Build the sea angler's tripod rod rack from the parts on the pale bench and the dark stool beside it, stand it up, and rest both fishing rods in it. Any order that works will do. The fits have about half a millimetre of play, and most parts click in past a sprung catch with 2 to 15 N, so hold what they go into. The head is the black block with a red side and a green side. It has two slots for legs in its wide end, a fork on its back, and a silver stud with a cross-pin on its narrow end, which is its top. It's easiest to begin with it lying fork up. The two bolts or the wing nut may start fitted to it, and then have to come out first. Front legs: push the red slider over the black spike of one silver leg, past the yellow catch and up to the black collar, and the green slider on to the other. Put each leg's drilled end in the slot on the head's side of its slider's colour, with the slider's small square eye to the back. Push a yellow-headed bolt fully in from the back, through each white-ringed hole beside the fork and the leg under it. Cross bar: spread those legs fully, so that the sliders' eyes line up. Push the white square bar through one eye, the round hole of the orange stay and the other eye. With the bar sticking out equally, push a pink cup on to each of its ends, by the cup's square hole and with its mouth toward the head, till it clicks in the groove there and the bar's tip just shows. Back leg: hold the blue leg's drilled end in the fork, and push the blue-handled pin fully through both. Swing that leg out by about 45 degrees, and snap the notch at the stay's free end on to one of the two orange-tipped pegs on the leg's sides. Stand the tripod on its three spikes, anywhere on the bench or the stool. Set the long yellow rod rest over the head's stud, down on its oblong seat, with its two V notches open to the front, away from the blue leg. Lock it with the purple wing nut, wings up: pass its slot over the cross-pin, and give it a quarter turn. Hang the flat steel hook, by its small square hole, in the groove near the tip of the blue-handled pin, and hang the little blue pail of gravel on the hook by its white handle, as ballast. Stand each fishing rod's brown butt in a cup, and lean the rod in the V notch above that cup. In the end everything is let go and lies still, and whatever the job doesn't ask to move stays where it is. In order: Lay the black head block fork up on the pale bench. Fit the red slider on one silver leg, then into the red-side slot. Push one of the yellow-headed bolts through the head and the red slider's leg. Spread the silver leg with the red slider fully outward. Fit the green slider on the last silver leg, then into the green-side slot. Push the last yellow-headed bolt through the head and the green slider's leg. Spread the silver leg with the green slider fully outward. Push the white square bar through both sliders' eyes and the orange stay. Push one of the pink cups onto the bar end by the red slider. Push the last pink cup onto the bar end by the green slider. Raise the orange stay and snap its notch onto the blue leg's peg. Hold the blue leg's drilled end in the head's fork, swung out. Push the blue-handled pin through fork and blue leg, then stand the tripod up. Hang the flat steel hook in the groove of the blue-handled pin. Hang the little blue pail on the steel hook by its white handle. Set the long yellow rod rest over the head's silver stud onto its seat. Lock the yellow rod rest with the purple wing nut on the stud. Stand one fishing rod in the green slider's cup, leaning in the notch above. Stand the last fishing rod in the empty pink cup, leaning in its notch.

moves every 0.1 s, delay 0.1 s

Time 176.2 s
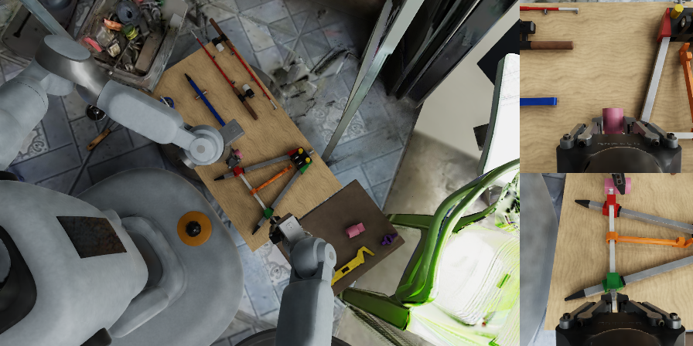C578 R511810283472588539581500558007e516702174 L486811330521596516558501419029e391714354

L504499494e507497502
L505499494e507497502
L506498492
L507498490
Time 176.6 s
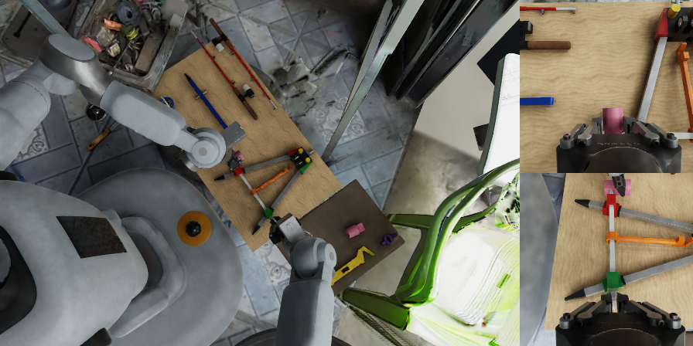C578 R512810283472588539581500558007e516702174 L487811328521596516558501419029e394713354

L505499494
L503499496
L502499497
L502499497
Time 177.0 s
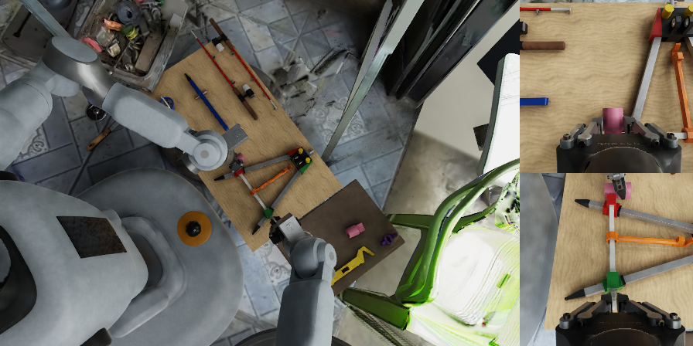C578 R512810283472588539581500558007e516702174 L488811327521597516558501419029e395714354

L502499497
L502499497
L502499497
L501499498
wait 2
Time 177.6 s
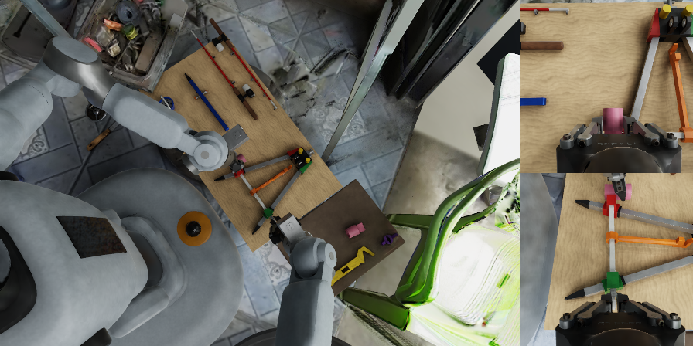C578 R511810283472588539581500558007e516702174 L488811326521596516558500419029e395714354

hold
R500500500499501500514 L500500500500500500514
R500500500499501500512 L500500500500500500512
R500499500500500500509 L500500501500500500510
R501498500
R508489495500498499529 L497488498500502501500
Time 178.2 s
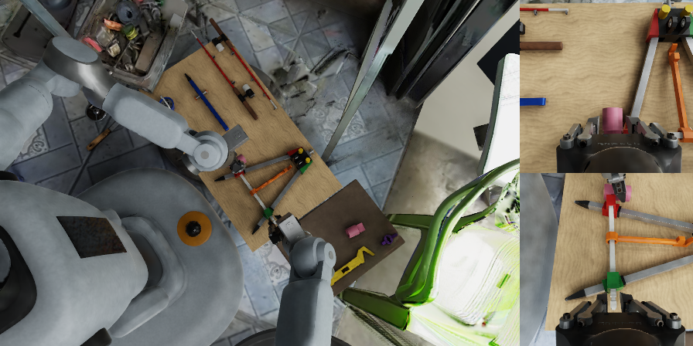C578 R511810283472588538581501558017e517701174 L488811326521596516558500419039e395714354

R514480490500496498529 L494476496500503501500
R524485490499490494520 L498478497502508500500
R527494494498485493505 L499488498503512501500e505485511
R530499497498484492500 L498496498503515502500e509483512
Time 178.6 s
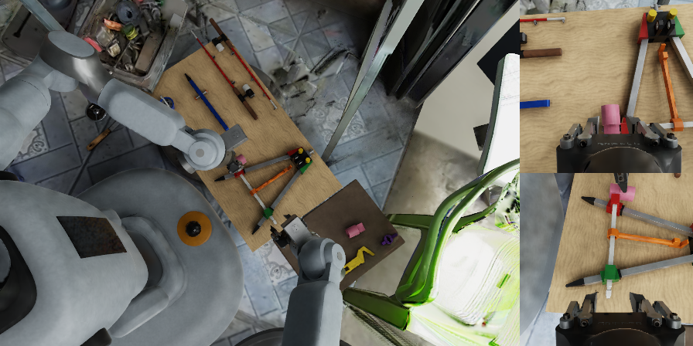C578 R517805280472590533572497569045e519698175 L487804324521597515549503413039e395710356

R532501497498484492500 L498497500504517502500
R531501496498483492500 L498497500504517502500
R532501496497483492500 L498497498504517501500
R532501495497483492500 L499497497503518499500e506476514
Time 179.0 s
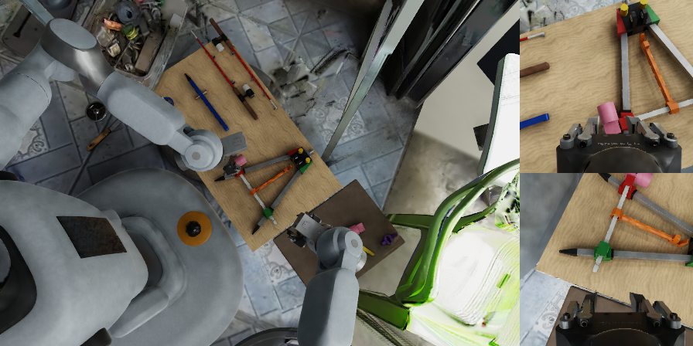C578 R529805278474594524551492586045e523695182 L487802323524596515526508404039e397704361

R532501496498483492500 L497497495502519498500e505471517
R531501495498484492500 L499496499502519497500
R531501496497484491500 L498498497500518498500
R531501496497483491500e503499515 L499499497499517498500
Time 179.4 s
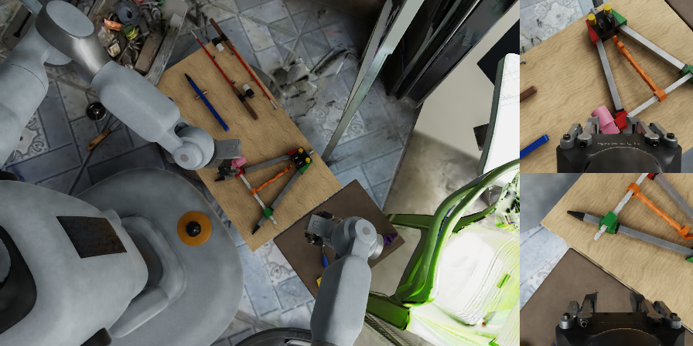C578 R541806277481597515527490596045e526693189 L488801321531595508499509400039e398695366

R530501496498483492500e503499514 L500499497499517498500e506472512
R530501496498484493500 L499500497499518499500e512468512
R531501496497483492500 L501499500500518499500
R530500497498483492500 L500500501501517501500
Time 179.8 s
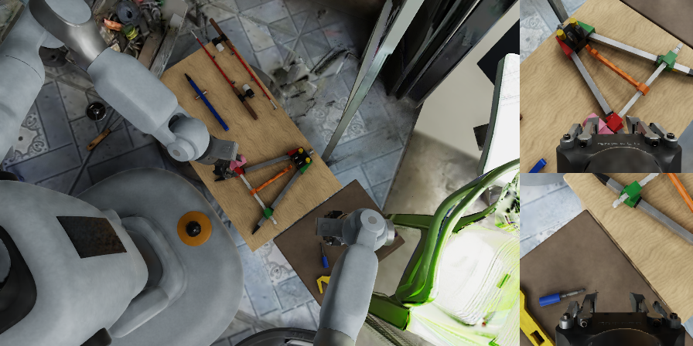C578 R552806275489599508499492600045e528691195 L489800317535594496472506404039e401686369

R530500496498483492500 L500501500501518502500e519474505
R531501494497484492500 L503500498501518502500e527471503
R529501496497484492500 L503501501503518503500
R527500496498485493500 L502502500503515504500
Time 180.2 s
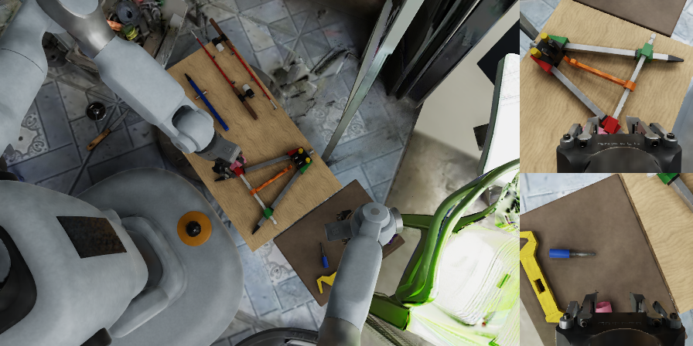C578 R564807274499600503473497596045e529689199 L489800315530595488447506415039e408677370

R523500496498487494500 L502502500502512504500
R520500496498490495500 L502501500502510503500e531475495
R510500498499495498500e505488507 L501501503502505502500e528475495
R505500498e505487505 L502503503503509504500
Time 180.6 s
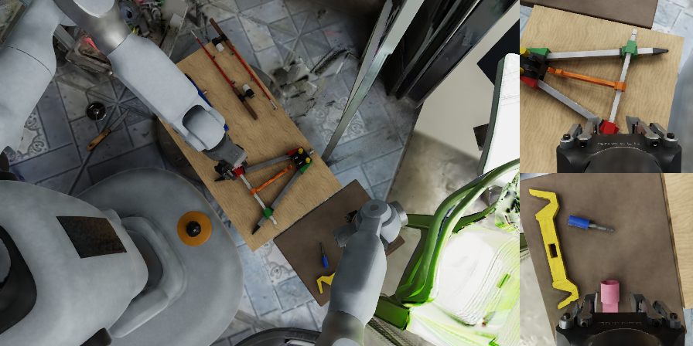C578 R570807274504600503459499591045e530687202 L490800313524596486436505423039e419669368

R505499496 L502506499503512507500
R503500498 L505504499503509505500e534482486
R502500499 L504504501503506503500e530481486
R502500499e503490503 L502505503502507503500
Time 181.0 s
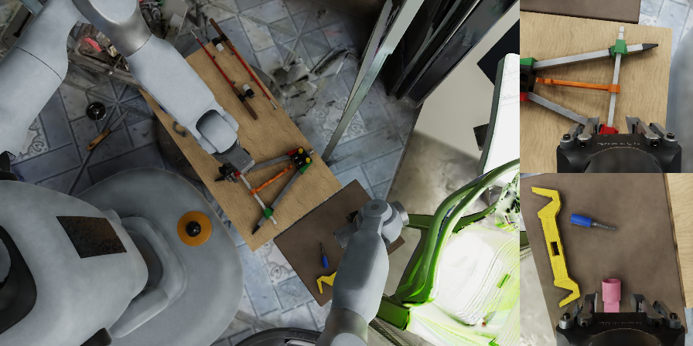C578 R570807273505600502459500591045e531684204 L491801311515598486426502433039e431663364

R502500499e504488504 L503505500501508503500
R504499497 L504505500502507502500e523489486
R503499498 L503504499501506502500e522488486
R502500498 L501502503501503501500
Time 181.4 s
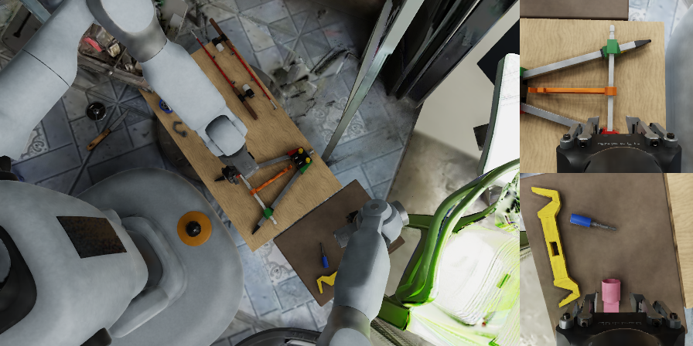C578 R571807273505600502459500591045e532682205 L492803309510598485419499442039e438660360

R502500499 L501501506
L500501503
R502500499 L500501502
L500501502
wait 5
R501506499 L501509499499500503482
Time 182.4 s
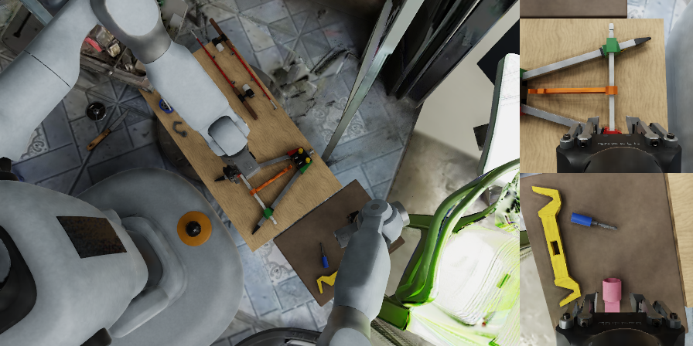C578 R571807273505600502459501591045e532683205 L492803310510598486419500442039e441659358

R501512499501499499500 L501516499497501505482
R499512498 L502513499498501503487
R497511498e500499508 L502511501
R499509500e501497511 L501510497
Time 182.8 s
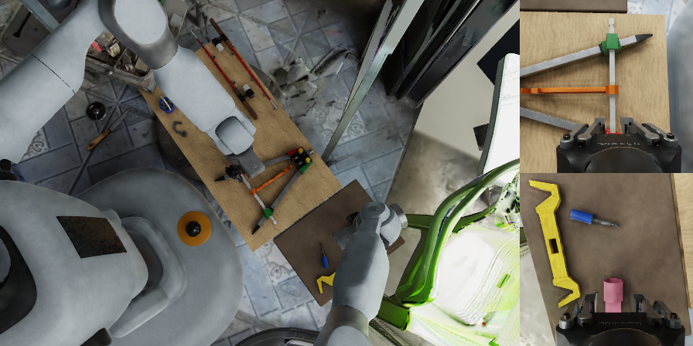C578 R571811273505600503459499591045e531683206 L492808310505598483419495442022e443662356

R502507498 L501510496
R502505498 L501508498
R501506499 L501504499
R498508499
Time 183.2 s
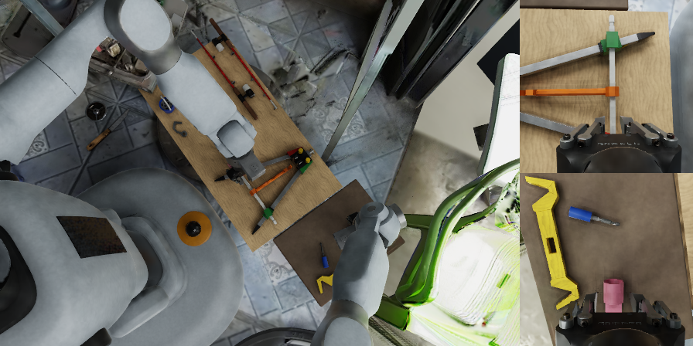C578 R572813273506600503458500591045e531683209 L492812310505598483419494442022e444665355

R498509499e499499510
R499508499e500498511
R502504498
R502501499
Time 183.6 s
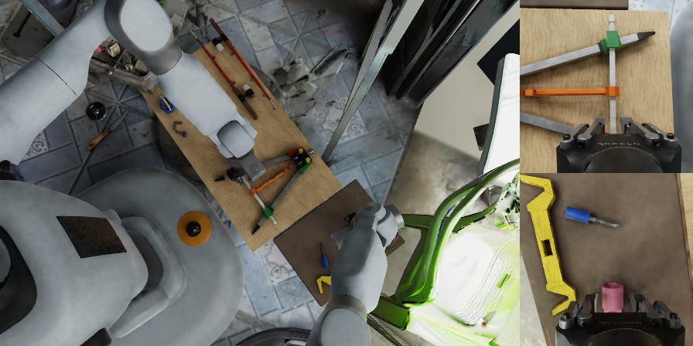C578 R572815273506600502458500591045e531683211 L492812309505598483419495442022e444665355

L500500499500500500478
L500501499500500500478
R499500500500500501460 L500501500500500500487
R499500500500500501460 L500501500500500500493
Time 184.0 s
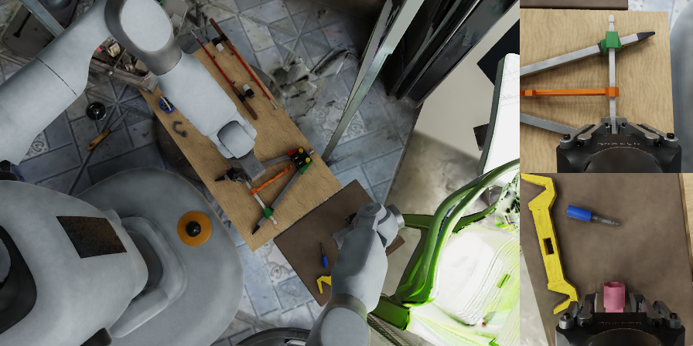C578 R572815273505600503458500591034e531683212 L492812309505598483419495442007e444665355

R500500500500500500465e501495505 L500501500500500500493
R499500500500500500472e501495504 L500501500500500500493
R500500499499499500472
R499500500499500500472
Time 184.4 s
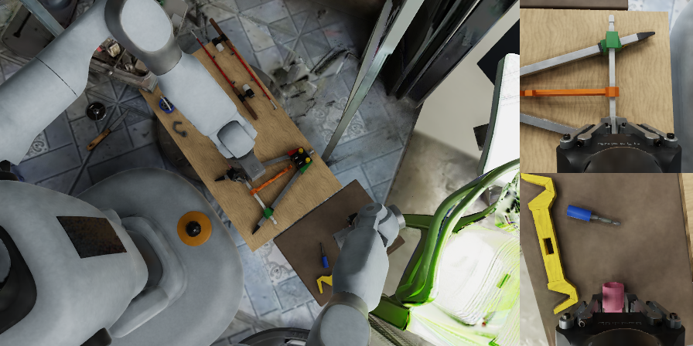C578 R572815273505600502458500591028e532682213 L492812309505598483419495442007e444665355

hold
hold
hold
hold
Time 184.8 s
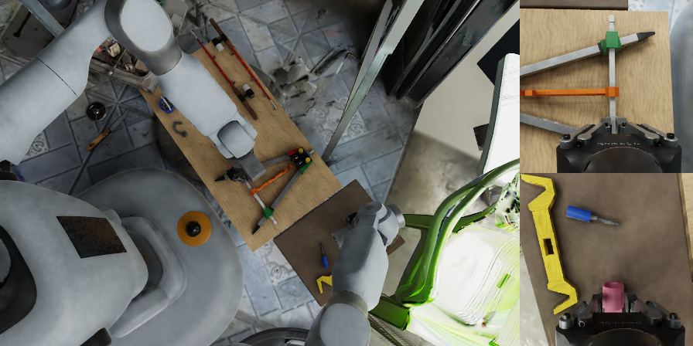C578 R572815273505600502459501591028e532681212 L492812309505598483419495442007e444665355

R498487500
R498474501501501500490
R495478504504508502490
R490488504505513504490
R486498502504515504490
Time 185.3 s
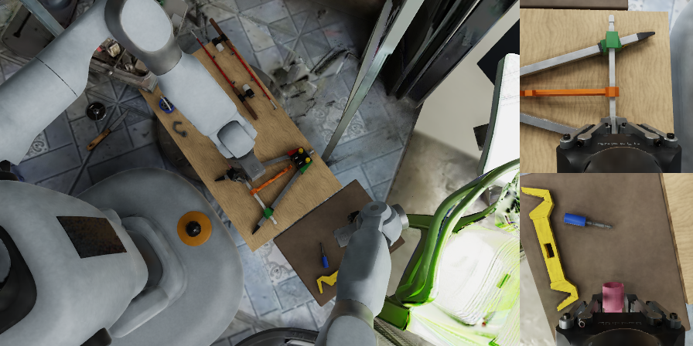C578 R570808274503600505469496595028e533678208 L492812309505598483419495442007e444665355

R486501502504517504490
R485502502503518505490
R487502501503518505490
R488501502503517505490
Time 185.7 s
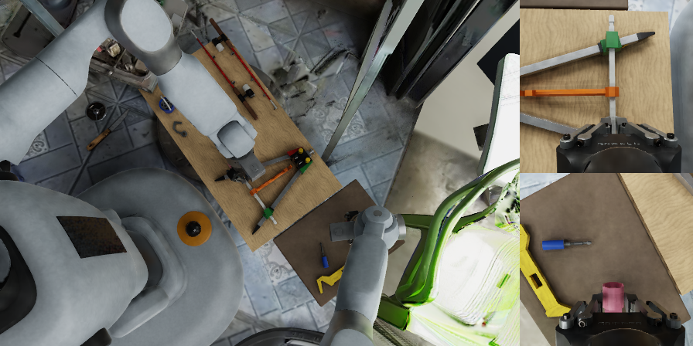C578 R565808276499600510495490599028e533679203 L492812309505598483419494442007e444665355

R489502500502517505490
R489501501502518505490
R489501501501518505490
R489502500501518505490
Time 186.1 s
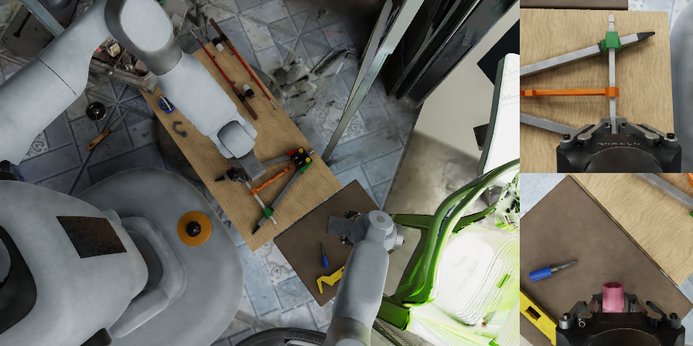C578 R561808276495599513522489597028e532681200 L492812309505598483419494442008e444665355

R489501501501517505490
R489501499501517505490
R489501500501518504490
R487501499501518504490
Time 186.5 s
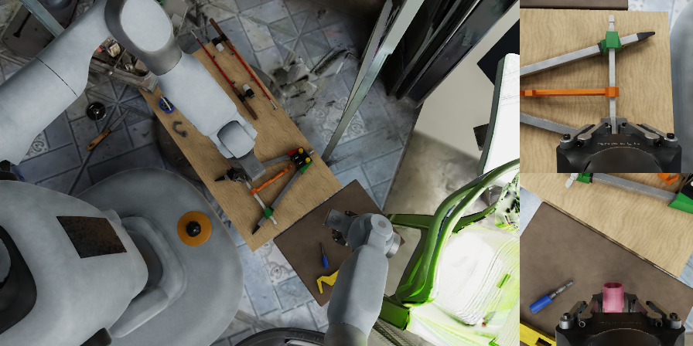C578 R557808277493599516548489587028e531683196 L492812309505598483419494442008e444665355

R484501499502517505490
R484501499502518505490
R484501498502518505490
R482500499504516506490
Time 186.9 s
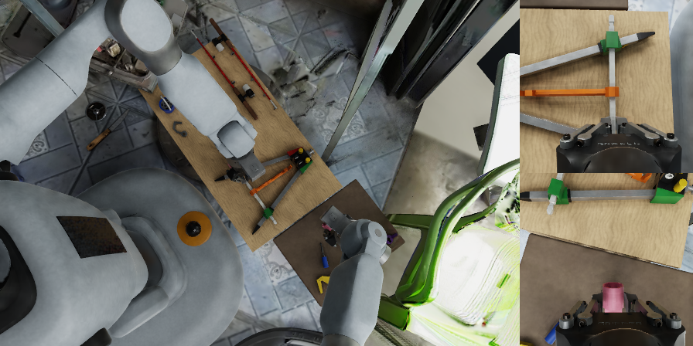C578 R552808277492598520570491571028e529685190 L492812309505598483419494442008e444665355

R482500498506515507490e490512475
R482501496509514508490e488513470
R480501497511513509490
R480502495510513509490
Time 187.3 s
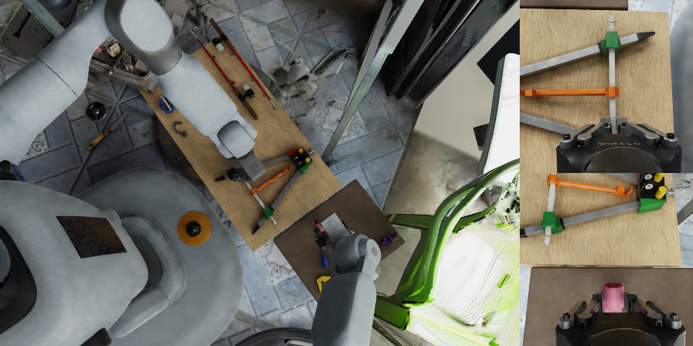C578 R545808277486593534584492554028e526689180 L492812309505598483419494442008e444665355

R480501496510513508490
R480501496510514507490
R480501495509515507490
R478501495507516507490
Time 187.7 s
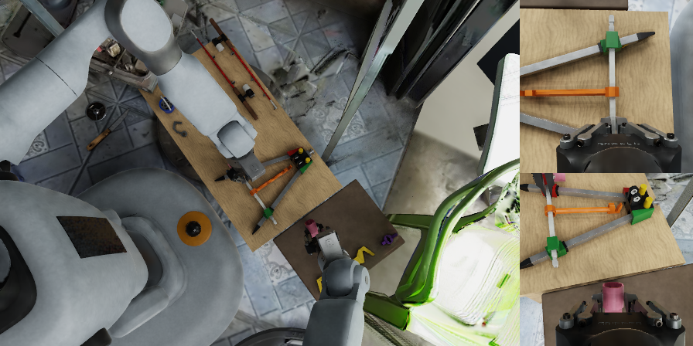C578 R538807277486585550594495534028e521691170 L492812309505598483419494442008e444665355

R478501495506516506490
R477501495504516506490
R477501495503517507490
R479500497501517506490e484508483
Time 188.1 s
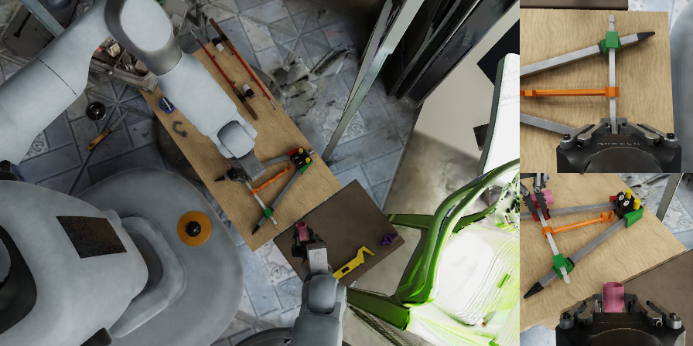C578 R531807276493580559600502509028e515693162 L492812309505598483419494442008e444665355

R481501496498517506490e485509486
R485499499496516506490
R488499498494516505490
R492499501493515505490
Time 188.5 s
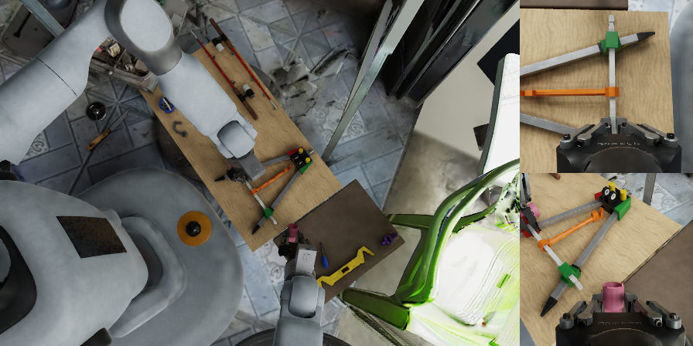C578 R527808274502584554598509482028e511697159 L492812309505598483419494442008e444665355

R491499503492513505490
R496498504491513505490
R497498505490514505490e507507517
R499498505489513505490e510506522
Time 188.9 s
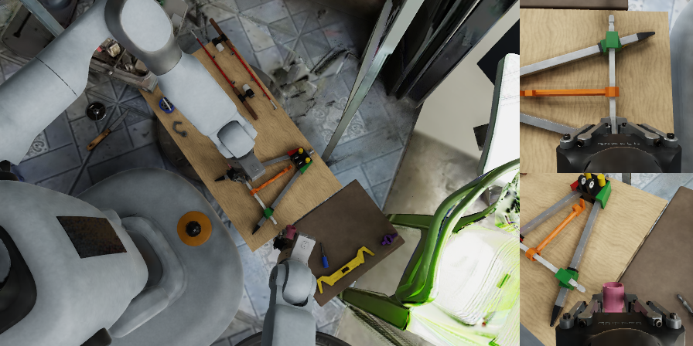C578 R524809273504591540591513460029e511700163 L492812309505598483419494442008e444665355

R500498505489511504490
R502498505489512504490
R502499502487512504490e524489535
R505498503487511504490
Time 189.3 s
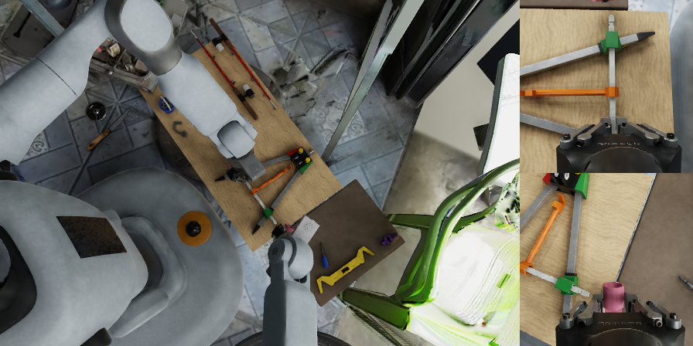C578 R522809274502598522580512442029e517701173 L492812309505598483419494442008e444665355

R507498503488511504490
R506500502488512504490
R505501502488512504490e513494536
R504500504489512505490e514490536
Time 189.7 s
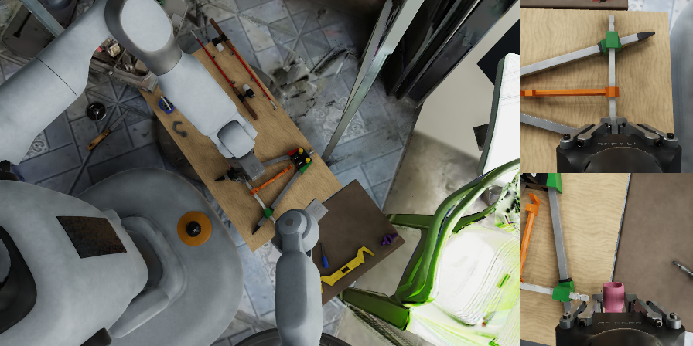C578 R521809274495600505568507427029e522700187 L492812309505598483419494442008e444665355

R509500501489511503490
R506503503493507501490
R502505504497503500490
R499506503e507490514
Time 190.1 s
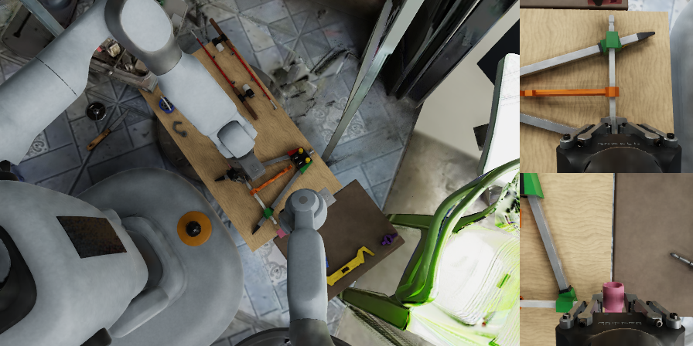C578 R523810276492600495560501420029e525698197 L492812309505598483419494442008e444665355

R498506503499502500490e508487515
R501505502498501500490
R501504502
R501502500
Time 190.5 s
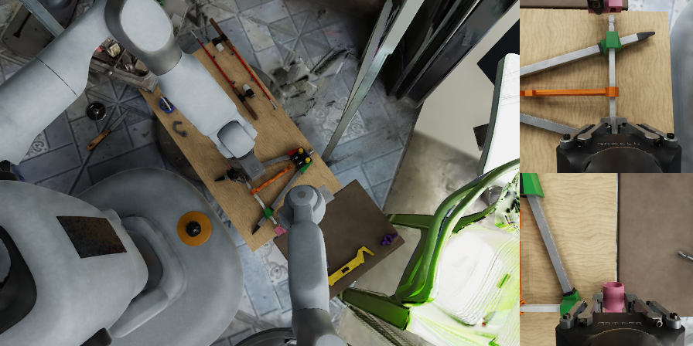C578 R522812277491599494558501419029e526695201 L492812309505598483419494442008e444665355

Re503494503
Re503494503
R503500499
hold
